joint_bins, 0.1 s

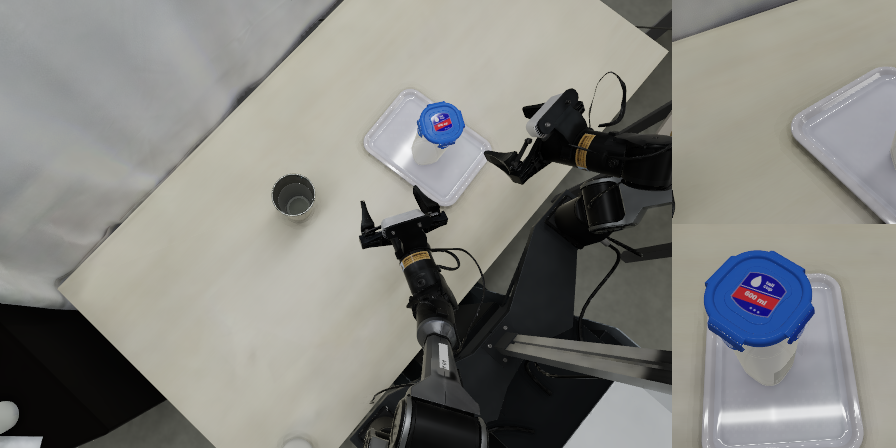R joints 46 46 -40 -37 60 56, 218 -236 263, 69 2 -72, 2 -100 0, 99. L joints -62 103 -42 -46 -42 25, 297 -34 158, 79 -46 -40, -50 -87 -1, 98. Camera 240 174 965, 13 -13 -98, -73 -69 -1

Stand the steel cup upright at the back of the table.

128 128 128 128 127 128 255 147 123 134 151 135 115 254
